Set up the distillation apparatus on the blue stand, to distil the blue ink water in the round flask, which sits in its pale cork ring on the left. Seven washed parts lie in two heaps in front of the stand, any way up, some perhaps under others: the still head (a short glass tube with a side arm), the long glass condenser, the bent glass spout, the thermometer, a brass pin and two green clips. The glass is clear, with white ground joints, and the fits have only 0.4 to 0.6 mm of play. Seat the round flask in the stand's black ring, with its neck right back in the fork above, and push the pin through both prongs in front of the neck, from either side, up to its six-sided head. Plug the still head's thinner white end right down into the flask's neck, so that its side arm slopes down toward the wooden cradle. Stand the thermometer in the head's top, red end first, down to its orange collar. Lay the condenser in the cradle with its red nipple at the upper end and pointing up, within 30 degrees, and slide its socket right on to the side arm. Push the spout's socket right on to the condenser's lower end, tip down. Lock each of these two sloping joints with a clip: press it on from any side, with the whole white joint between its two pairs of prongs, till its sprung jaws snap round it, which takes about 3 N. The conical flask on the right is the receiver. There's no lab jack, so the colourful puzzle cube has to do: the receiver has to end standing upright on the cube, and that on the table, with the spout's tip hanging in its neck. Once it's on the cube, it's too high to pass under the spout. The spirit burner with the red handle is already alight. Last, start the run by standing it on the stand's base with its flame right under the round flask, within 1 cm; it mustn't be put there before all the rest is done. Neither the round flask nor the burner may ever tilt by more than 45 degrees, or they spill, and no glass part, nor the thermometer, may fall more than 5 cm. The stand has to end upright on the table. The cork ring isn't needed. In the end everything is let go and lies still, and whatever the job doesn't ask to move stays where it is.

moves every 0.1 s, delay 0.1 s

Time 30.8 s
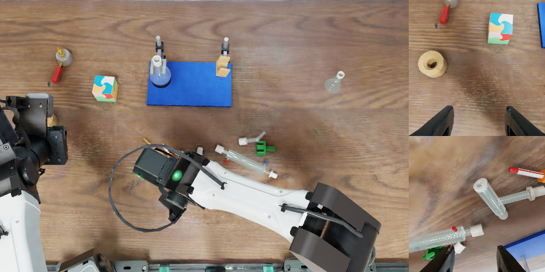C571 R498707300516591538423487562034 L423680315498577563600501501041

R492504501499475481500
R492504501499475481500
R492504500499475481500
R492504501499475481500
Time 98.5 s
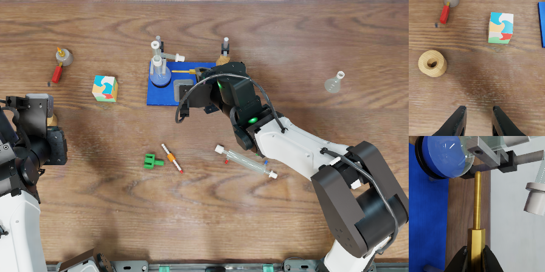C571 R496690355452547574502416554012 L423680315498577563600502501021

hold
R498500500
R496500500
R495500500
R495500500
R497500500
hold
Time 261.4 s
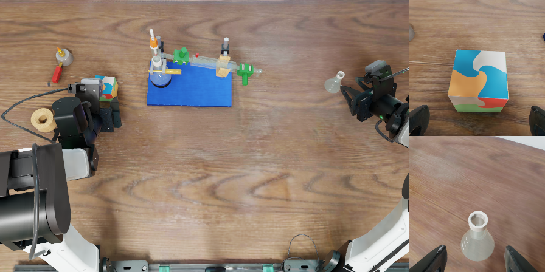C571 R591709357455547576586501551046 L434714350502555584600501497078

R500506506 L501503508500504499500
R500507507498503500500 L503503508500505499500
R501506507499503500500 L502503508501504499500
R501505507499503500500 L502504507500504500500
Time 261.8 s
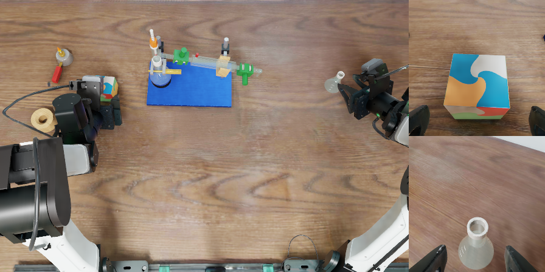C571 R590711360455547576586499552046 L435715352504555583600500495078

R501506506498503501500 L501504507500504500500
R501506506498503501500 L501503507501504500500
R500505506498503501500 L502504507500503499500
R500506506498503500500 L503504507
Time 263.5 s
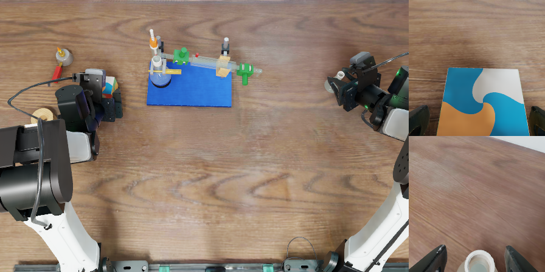C571 R586714366453546576585500552046 L434720359506556583600500493078

R503503500 L502501501
R503502500 L502500501
R502503499
R501502499
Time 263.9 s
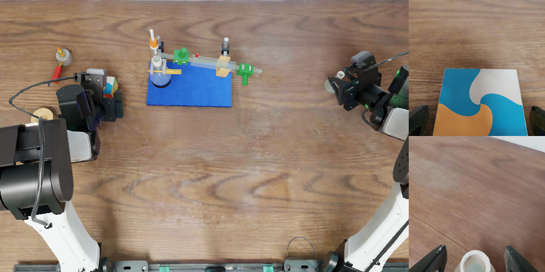C571 R586714366454546576586501551046 L435720359506556583600501492078

hold
hold
hold
hold
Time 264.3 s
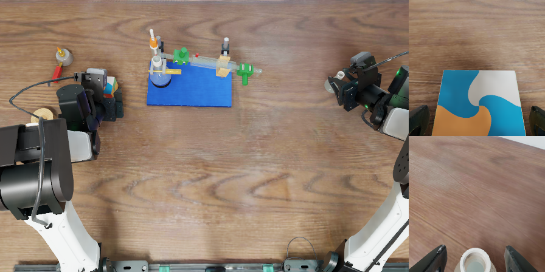C571 R586715366454547576586501551046 L435720359506555583600501492078

R500500500500500500460 L500500500500499500460
R500500500500500500460 L500500500500499500460
R500500500500500500478 L500500500500499500460
R500500499500500500484 L500500500500500499460
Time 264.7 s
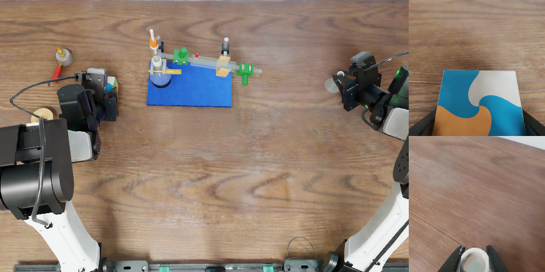C571 R586715366454547576586501551018 L435720359506555583600501492051

R500500500500500500484 L500500499500500499460
R500500500500500500484 L500500500500500499460
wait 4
R500494500501500500490 L499494501502499500490
R501487502503500499490 L499488502503499500490
R500484501 L499485502
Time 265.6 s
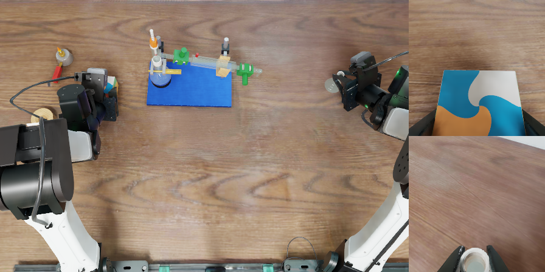C571 R586715366454547576586501551018 L435719360506555583600501492051

R500480501 L499481501
R494474500503497500490 L501480494501500500490
R489468500503494500490 L504478489500500500490
R480463500504489499490 L511472482
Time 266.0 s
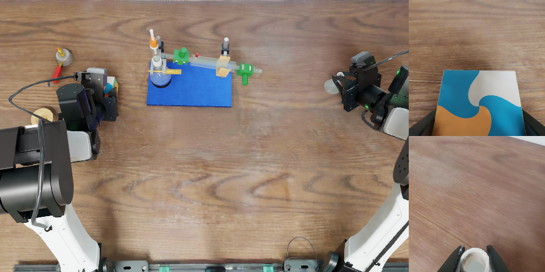C571 R586714365454549574586504551018 L435718359506556583600501492051

R472459501506484497490 L517470475500501500490
R466456503509480496490 L524470471
R464455504511479495490 L526470470501501499490
R467458503512480495490 L525476469
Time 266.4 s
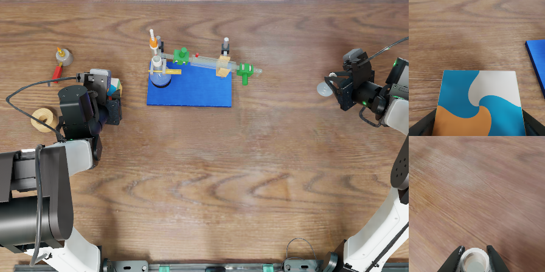C571 R579712363445553564579510560018 L441710352508556582599501490051

R466464502511479497490 L527481471499500499490
R465469501510479498490 L530485472499500499490
R467473501510480499490 L530488475499500499490
R466478500510480500490 L531492478499500499490
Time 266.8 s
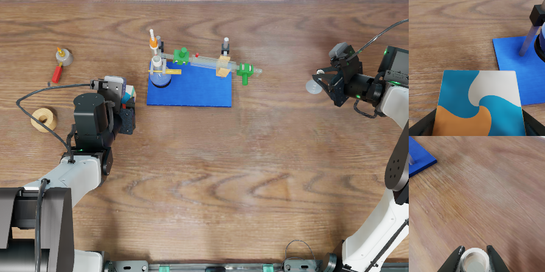C571 R568707362434554553566508575018 L453703344511557581599501486051

R465482499509480501490 L533495481
R465486499508480502490 L534498482498499500490
R465492498508480502490 L534499485498499500490
R466496498508480503490 L533497490
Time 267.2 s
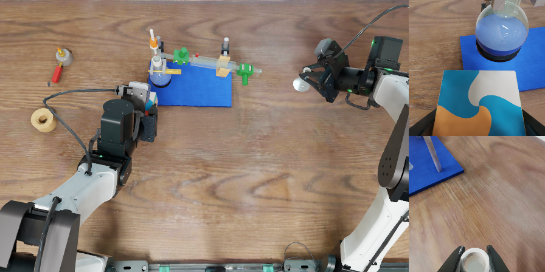C571 R558705362426553541552507585018 L467703339515559579598501481051

R465497498508481504490 L535493495501498499490
R473495499508485504490 L524491499502497499490
R473494499507485504490 L524492500502497499490
R472494499507485505490 L528496496500497499490
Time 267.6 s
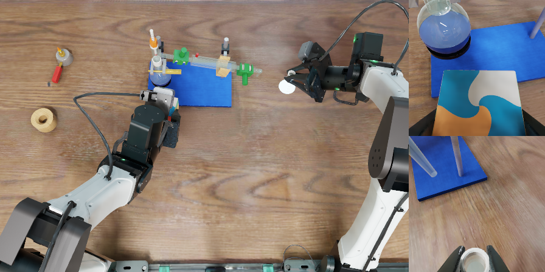C571 R551707361421552532541507591018 L478702337517559579598500479051

R467496499508484505490 L536497493500498499490
R473495498507487505490 L524496496
R476494498506489505490 L523495497502497499490
R478492500506490505490 L527495496502497500490
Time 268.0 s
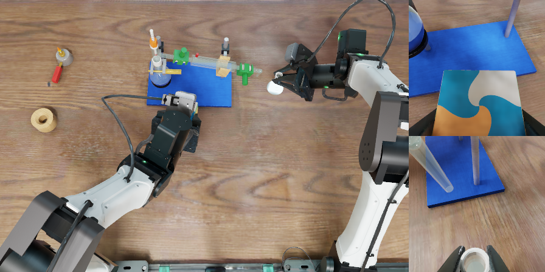C571 R543709361417550523529505596018 L489702334518559578597500477051

R476492501505490506490 L537496494501499500490
R479492500505492506490 L525495497
R481491501505494505490 L523496498502498499490
R482490502505496505490 L527497498503498499490
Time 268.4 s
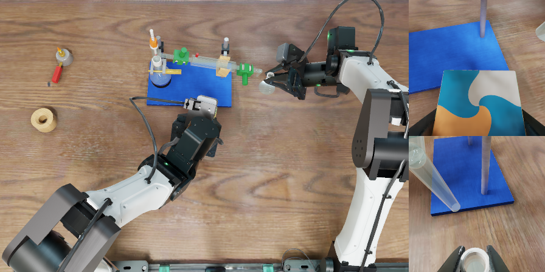C571 R538710361414549517522504597018 L501702332520559578597500475051

R481489503505496504490 L536498496
R484490501503497504490 L538500502503499498490
R489491500501498504490 L537502508504499497490
R494491500501498504490 L532505510504499497490
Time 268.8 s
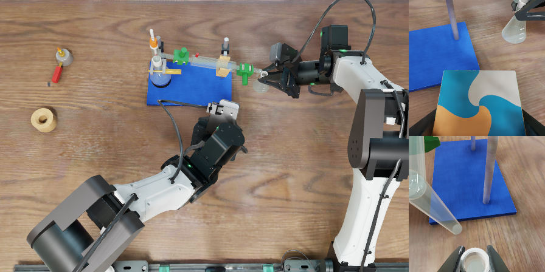C571 R535709361414548517520501598018 L513704331523558578596500472051

R495491500502498504490 L530511512503500498490
R495491501502498504490 L529514515502501498490
R495492500502498504490 L527516516
R496492500502499504490 L518515517
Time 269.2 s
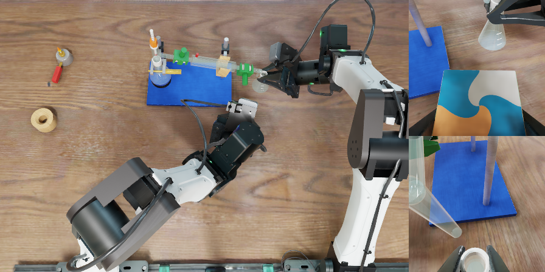C571 R534709361414548517520501598018 L523710335525556579596499471051

R497494500501499503490 L511511517
R497496500 L505508517502499499490
R498498499 L503505514
L500506513
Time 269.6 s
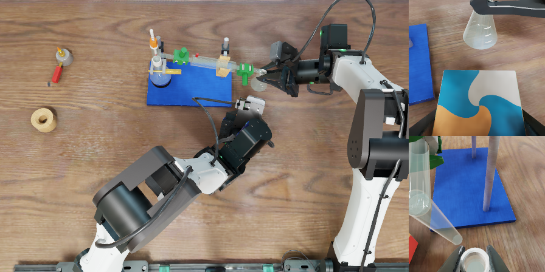C571 R534707362412545516519501598018 L528715339525555580596498471051

L499505511
L499505510
L500505508
L500502507
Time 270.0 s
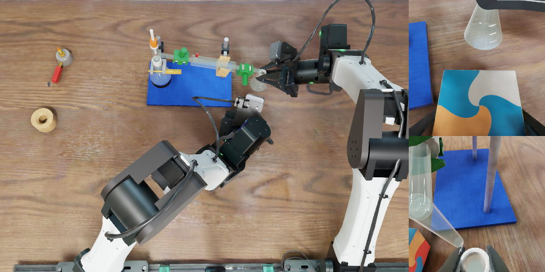C571 R533707361412545516519501598018 L528718341525555580596498472051

R502502500500501498490 L501501503500500501490
R502505499499501497490 L500501500500500502490
R502505499499501497490 L500500500
R503505499499501497490
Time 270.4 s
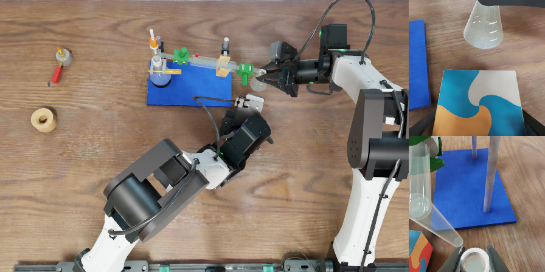C571 R533707361412545516519501598018 L528719342525555580596498472051

R502505499 L498501500
R502504499 L498501501
R502504499
R502504499
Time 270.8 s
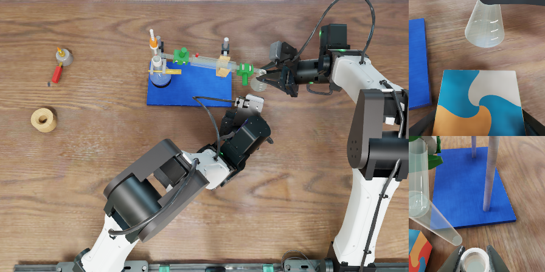C571 R533708362412545517519501598018 L528719342524555580596499472051

R502503499
R501502499
R501502498
hold
